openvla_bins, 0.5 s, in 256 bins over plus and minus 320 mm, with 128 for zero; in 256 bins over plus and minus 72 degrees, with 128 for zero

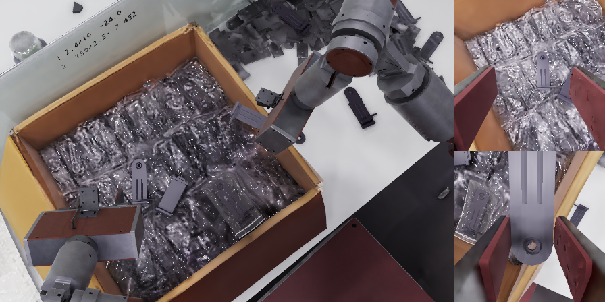R 79 -49 884, -25 23 94, 48 -81 33, 30. L -208 80 817, -5 -35 93, 100 -7 3, 51. Base. Camera 1102, 0 -30 -95

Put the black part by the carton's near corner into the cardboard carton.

95 138 165 131 128 123 0 128 128 128 128 128 128 155 128 128 128
